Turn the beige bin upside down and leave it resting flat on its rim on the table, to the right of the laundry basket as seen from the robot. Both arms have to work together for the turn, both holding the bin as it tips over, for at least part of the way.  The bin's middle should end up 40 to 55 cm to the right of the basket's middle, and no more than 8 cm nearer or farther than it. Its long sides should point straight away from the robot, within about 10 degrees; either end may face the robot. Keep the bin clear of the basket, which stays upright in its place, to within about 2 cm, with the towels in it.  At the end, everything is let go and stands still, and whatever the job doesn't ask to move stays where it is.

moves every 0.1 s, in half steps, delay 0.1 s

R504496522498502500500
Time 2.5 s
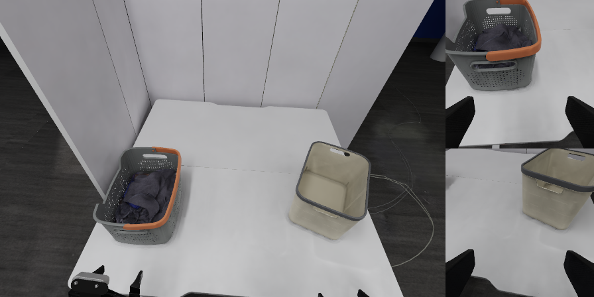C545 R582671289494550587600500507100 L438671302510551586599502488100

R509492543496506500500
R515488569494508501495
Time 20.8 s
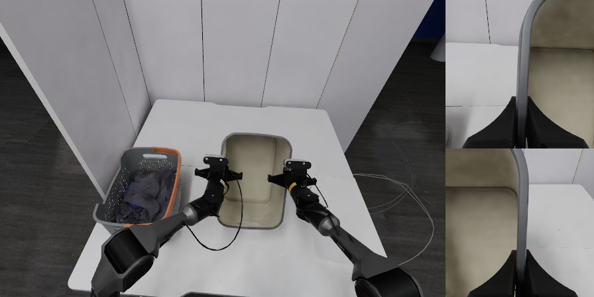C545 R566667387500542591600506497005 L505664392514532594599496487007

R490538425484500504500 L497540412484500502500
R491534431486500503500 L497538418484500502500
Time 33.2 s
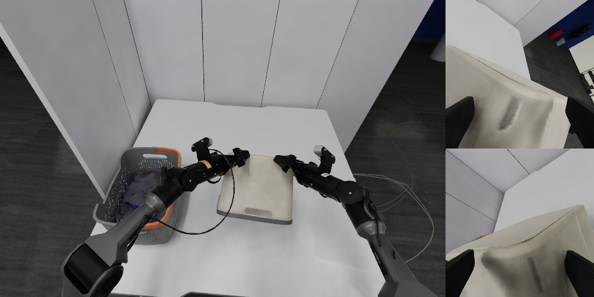C545 R557644373452541577570571506100 L517641376565540565566429478101

R436524374469476513500 L556544369468516497500
R443532377469476513500 L557552373468516497500
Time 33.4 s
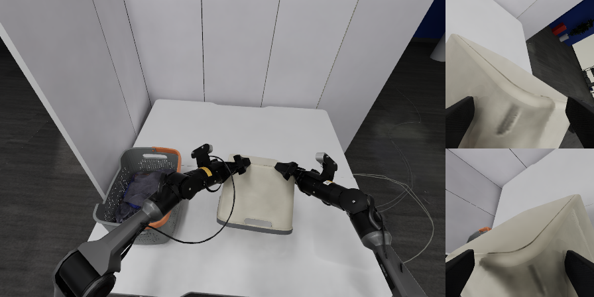C545 R557646366452545575571571504100 L517644369565544562567428481101

R447540377469478515500 L557556375470516497500
R451540383469478515500 L556556383472514497500
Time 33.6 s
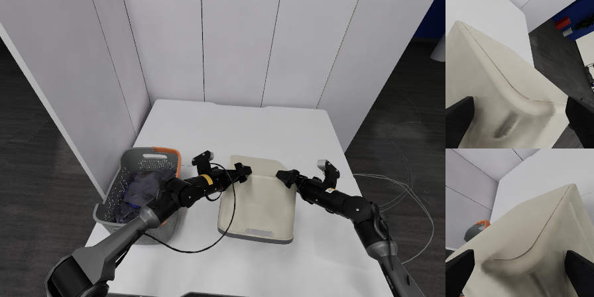C545 R558649359451548573571570501100 L518647362565548559568428484101

R454556404470478517500 L556568405471512495500
R457568422470478517500 L555576428473512495500
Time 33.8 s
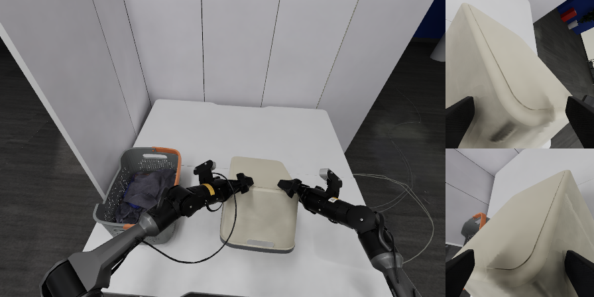C545 R559653354451552570571570498100 L519653356565554554569429487101

R457570436472480517500 L552570444477510492500
R457570454474482517500 L555566466481508492500
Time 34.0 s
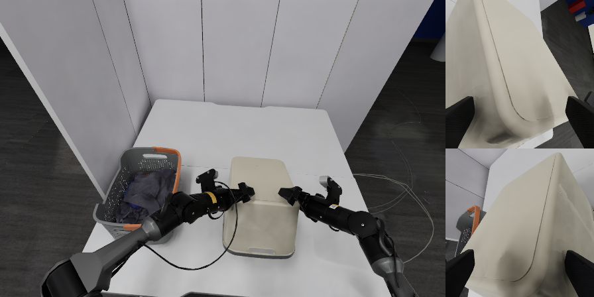C545 R560660351450555567571570495100 L520662352565559548571430491101

R459570470474482517500 L555564484485508490500
R460568480476482517500 L550556495487506489500
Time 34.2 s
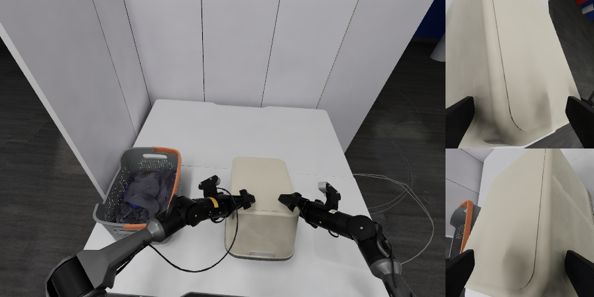C545 R562666350450558565571570492100 L522669352565562544571430494101

R455546477478484518500 L542528496493504489500
R453536477478484518500 L536516496491502489500
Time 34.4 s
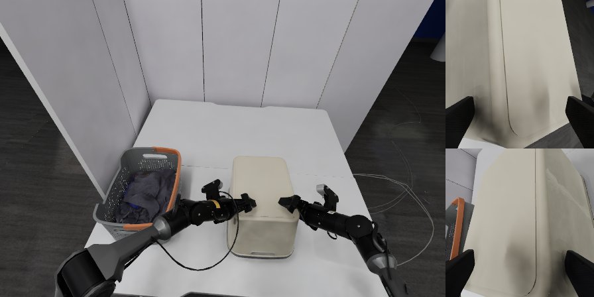C545 R563672351450561562571569490100 L523675352565564541571430495101

R451530477478484520500 L536510496489502489500
R449532477476484519500 L534514496487504491500
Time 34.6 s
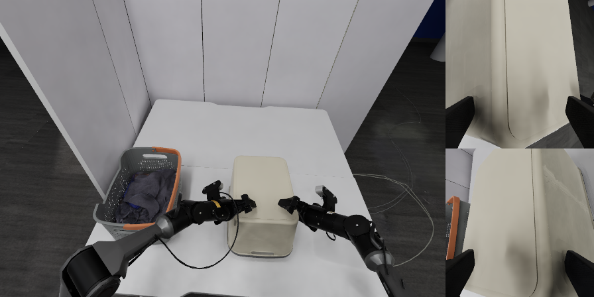C545 R563675352450562560571569488100 L523677353566564540571429497101

R449528475478484518500 L534512494489504491500
R449522473480484518500 L533506490489504493500
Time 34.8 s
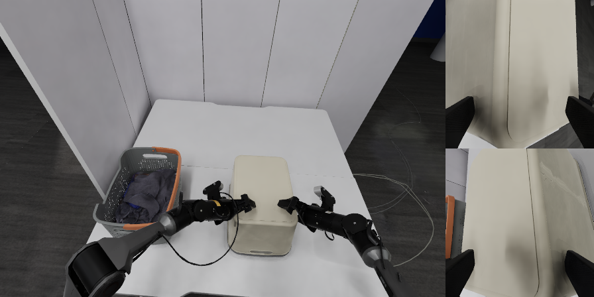C545 R563678353450564558571569485100 L523681355565565538571429500101

R451510471482484518500 L533494484493504493500
R451506471484484518500 L532490482493504493500
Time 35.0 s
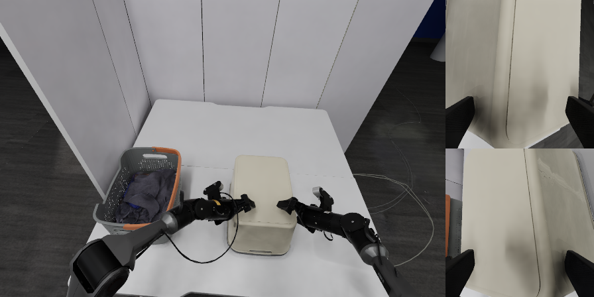C545 R563680353449565557570569484100 L524682356565566537571430500101

R447504472484484518500 L532494480493506493500
R447506473484484518500 L534500480491506493500
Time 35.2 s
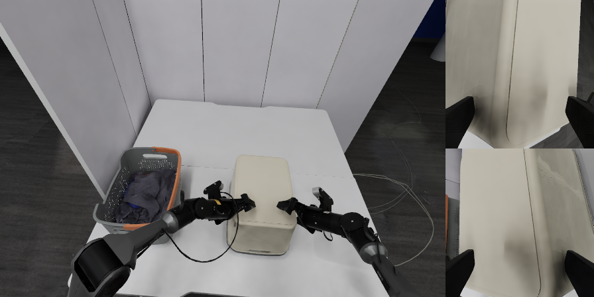C545 R564681353449565556570569483100 L524682356565566537571429501101

R447512473484484518500 L534504480489506493500
R447514472482484518500 L532508478489506493500
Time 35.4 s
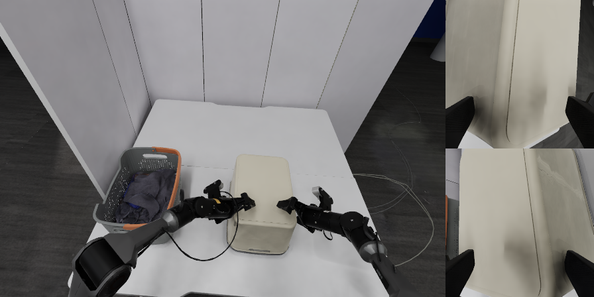C545 R564681354449565556570569483100 L524682357566565537570429501101

R446512470484484518500 L531506475489506495500
R446512466482484518500 L531506471489508495500
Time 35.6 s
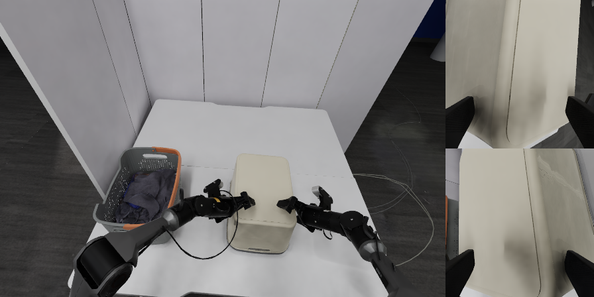C545 R564681355449565556570569483100 L524682358566565537570428501101

R446512464482484518500 L533506468490508497500
R444512464482484518500 L533506466490508497500
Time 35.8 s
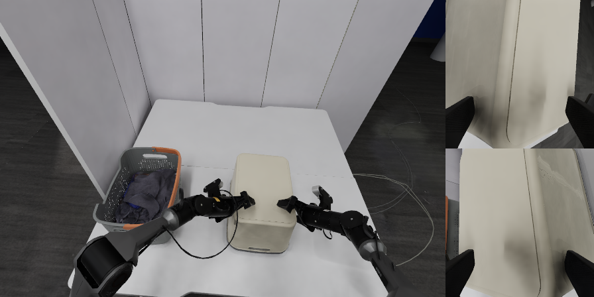C545 R564681355449565556570569483100 L524682358566565537569428501101

R444512464482484518500 L533506466490506497500
R446512462482484518500 L533506466490506497500
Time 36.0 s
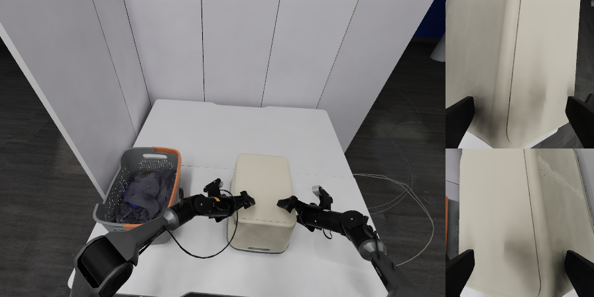C545 R564681355449565556570570483100 L524682358566565537569428501101

R446512462482484518500 L533506466490506497500
R444512464482484518500 L533506466492508497500
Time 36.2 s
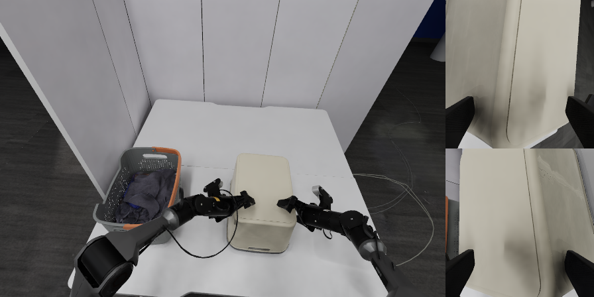C545 R564681355449565556570570483100 L524682358566565537569428502101

R444512462482484516500 L532508464492508497500
R444512462482484516500 L532506464492508497500
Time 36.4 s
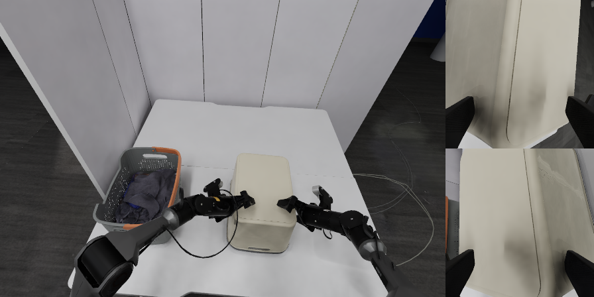C545 R564681355449565556570570483100 L524682358566565537569428502101

R446512462482484518500 L532506464492508497500
R444512462482484518500 L532508464490508497500
R464510468486484516500 L517504474494508497500
R485508473490484515500 L500502484498508496500
R512504479494484515500 L481496490504506496500
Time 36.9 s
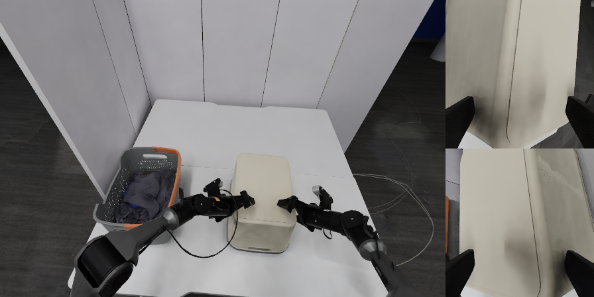C545 R564681355447564556569571484100 L524682358567564537569427501101

R537500484499486512500 L459488496508506497500
R553496492505490508500 L448484502510504499500
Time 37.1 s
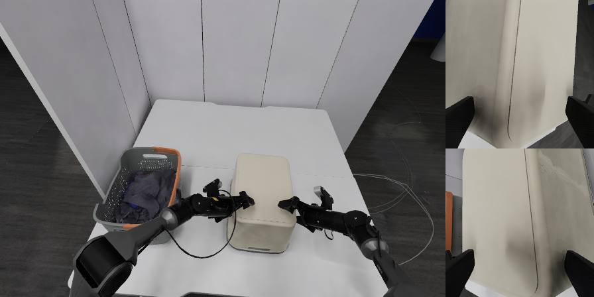C545 R566681353442563552566573486100 L522682358569563536568426499101

R554464478512494503500 L452456483514502499500
R542434457516494500500 L463432458518502498500
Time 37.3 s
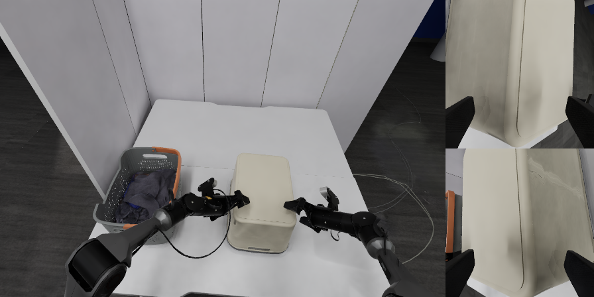C545 R571680354442561554566574488100 L517679359569561540568426496101

R524416441518494500500 L474422444518502498500
R511412436518492500500 L480424446518502498500
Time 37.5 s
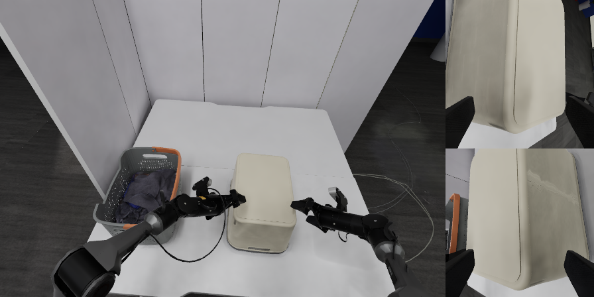C545 R574673350441557557566575493100 L515672355570557543566426492101

R502432445512492499500 L487444455512502499500
R499448454508494499500 L490460463508500501500
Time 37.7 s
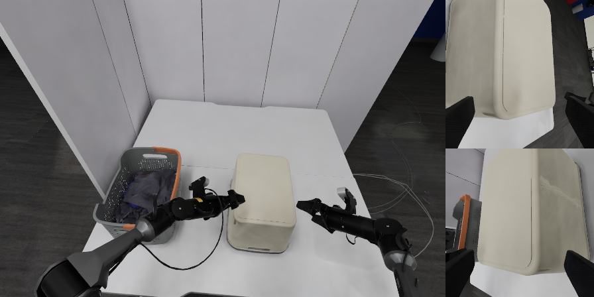C545 R575667346441554559566575497100 L513666352570555545566425489101

R499470468 L495480474
R498486478 L496494484
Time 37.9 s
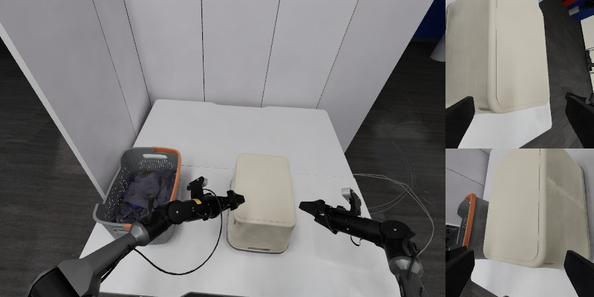C545 R575664344440553560567575500100 L513663350570554547566426488101

R499496486 L499502490
R499498488 L499502490
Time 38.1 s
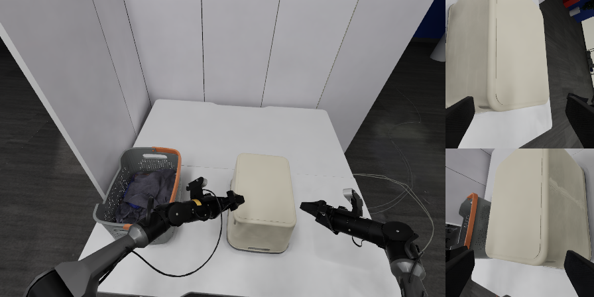C545 R575663344440553560567575500100 L513663350570555547566426488101

R499498488 L499502490
R497498488 L499502490
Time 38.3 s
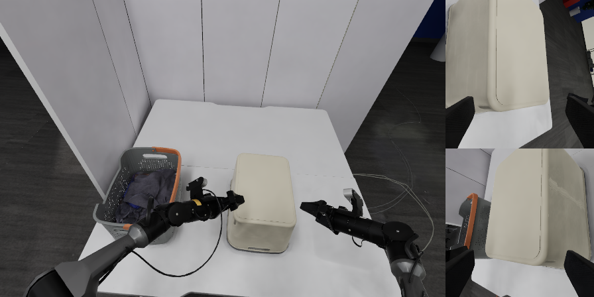C545 R575663344440553560566575500100 L513663350569555547566426488101

R497498490 L499502492
R497498494 L502500496
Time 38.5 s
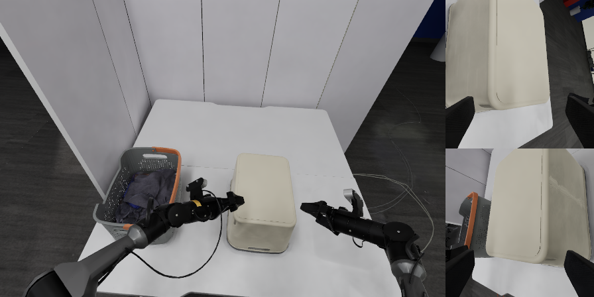C545 R575663343440554559566575500100 L513663349569555547566426487101

R500500496
hold
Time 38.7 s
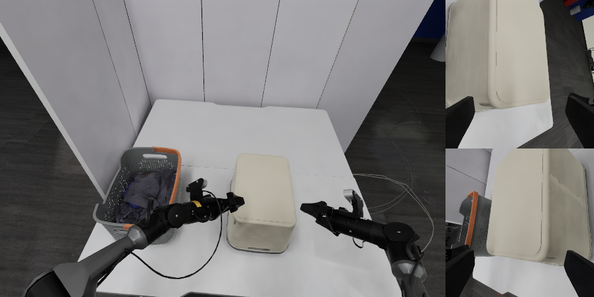C545 R575663343440554559566575500100 L513664349569555546567426487101

hold
hold
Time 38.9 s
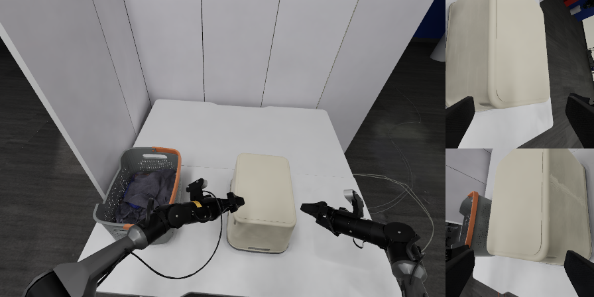C545 R575663343440554559566575500100 L513664349569555546567427487101

hold
hold
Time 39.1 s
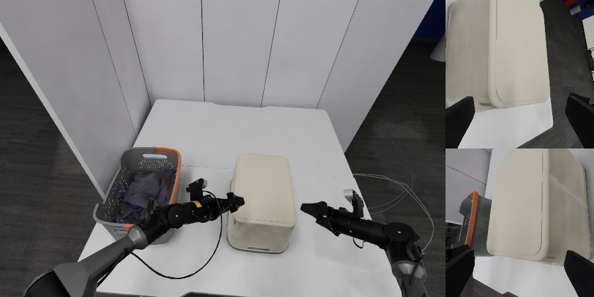C545 R575663343440554559566575500100 L513664349569555546567427487101

hold
hold
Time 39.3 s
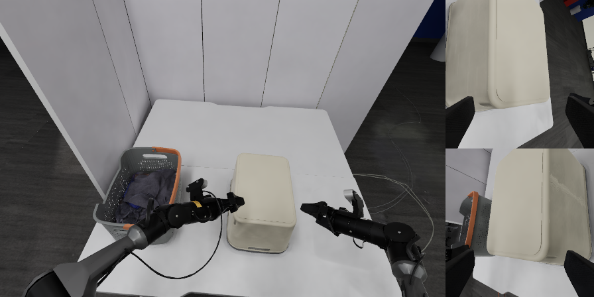C545 R575663343440554559566575500100 L513664349569555546567427487101

hold
hold
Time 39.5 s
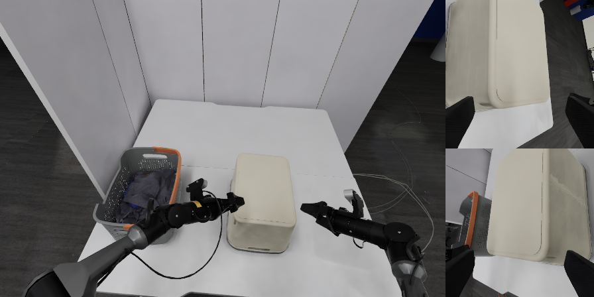C545 R575663343440554559566575500100 L513664349569555546567427487101

hold
hold
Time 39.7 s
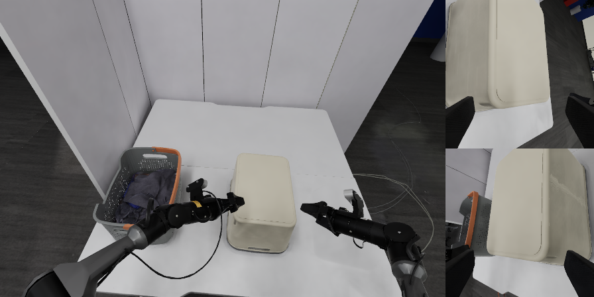C545 R575663343440554559566575500100 L513664349569555546567427487101

hold
hold
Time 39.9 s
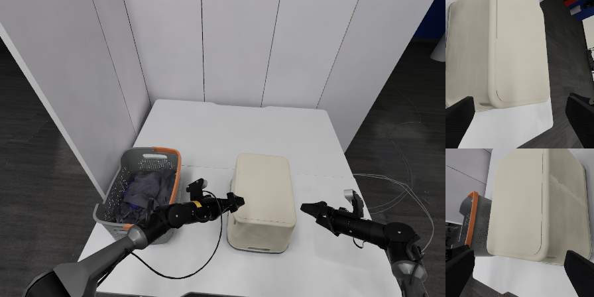C545 R575663343440554559566575500100 L513664349569555546567427487101

done
